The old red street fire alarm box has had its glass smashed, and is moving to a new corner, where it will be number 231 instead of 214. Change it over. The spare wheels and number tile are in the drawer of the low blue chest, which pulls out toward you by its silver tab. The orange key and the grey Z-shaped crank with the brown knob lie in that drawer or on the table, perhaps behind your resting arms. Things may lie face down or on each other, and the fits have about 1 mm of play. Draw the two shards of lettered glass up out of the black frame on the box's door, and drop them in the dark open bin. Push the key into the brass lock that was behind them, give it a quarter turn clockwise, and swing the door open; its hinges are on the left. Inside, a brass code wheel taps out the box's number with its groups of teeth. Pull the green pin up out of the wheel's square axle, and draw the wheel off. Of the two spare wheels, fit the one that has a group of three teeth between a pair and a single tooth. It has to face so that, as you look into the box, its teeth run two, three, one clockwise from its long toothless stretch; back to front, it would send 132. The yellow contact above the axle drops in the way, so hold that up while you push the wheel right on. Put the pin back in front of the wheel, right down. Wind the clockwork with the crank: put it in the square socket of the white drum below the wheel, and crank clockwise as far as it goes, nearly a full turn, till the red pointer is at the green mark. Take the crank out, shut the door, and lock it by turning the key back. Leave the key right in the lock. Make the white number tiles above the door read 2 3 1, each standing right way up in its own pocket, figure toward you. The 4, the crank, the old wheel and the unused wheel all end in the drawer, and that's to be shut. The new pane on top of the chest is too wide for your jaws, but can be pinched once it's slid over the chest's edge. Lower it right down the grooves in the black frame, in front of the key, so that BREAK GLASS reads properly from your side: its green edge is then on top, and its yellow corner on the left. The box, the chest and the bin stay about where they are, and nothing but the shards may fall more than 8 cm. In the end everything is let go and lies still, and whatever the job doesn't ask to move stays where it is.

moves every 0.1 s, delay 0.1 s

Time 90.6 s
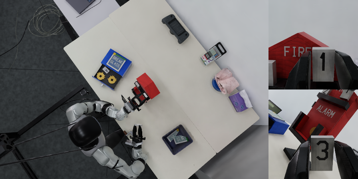C582 R504839246498469595579441483027e498818183 L515799285575465556558495419026e448839274

L502500496
L500500497
L500499498
hold
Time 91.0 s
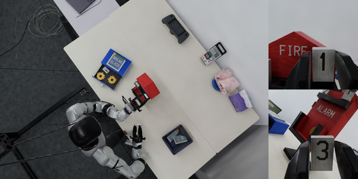C582 R504839246498469595579441483027e498818183 L516799284575464555558495418026e448839274

hold
L499500498501499499490
L499500498502500498490
L500502498
L500503500
L500504500
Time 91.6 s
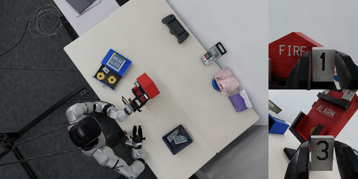C582 R504839246498469595579441483027e498818183 L516799284574462555558495418026e447839274

L500503500
L500503500
L500503501
L500504501
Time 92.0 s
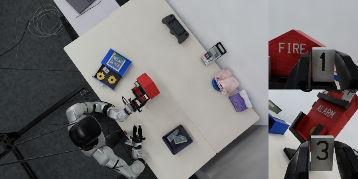C582 R504839246498469595579441483027e498818183 L516800284574462555558495418026e447840274

L500503501
L498503501
L497503501
L498503501499500502490
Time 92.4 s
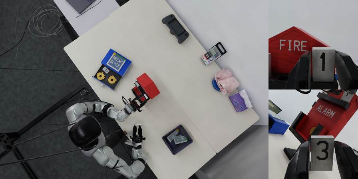C582 R504839246498469595579441483027e498818183 L515801284575463555558495419026e447840274

L499502501499500503490
L501503501499499506490
L502504500498500508490
L503506501497500510490
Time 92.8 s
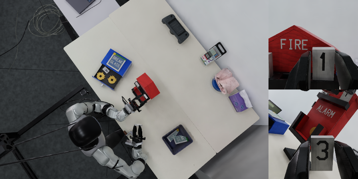C582 R504839246498469595579441483027e498818183 L516801284576467555558498419026e447840274

L503507501497500510490
L500500500500500500490
L500500500500500500490
hold
